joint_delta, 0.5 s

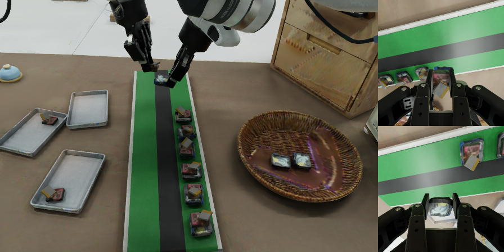R joints 9 32 17 -88 16 131 113, 652 8 113, 6 42 -91, -99 13 0, 38. L joints -30 30 9 -77 -20 109 -96, 656 69 151, -3 -24 -97, 99 -13 0, 25. Camera 6 -17 516, 75 -3 -66, -1 -100 3

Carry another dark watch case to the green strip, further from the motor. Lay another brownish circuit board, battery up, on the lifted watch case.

R513513488520502491505462 L487519514515493505498475
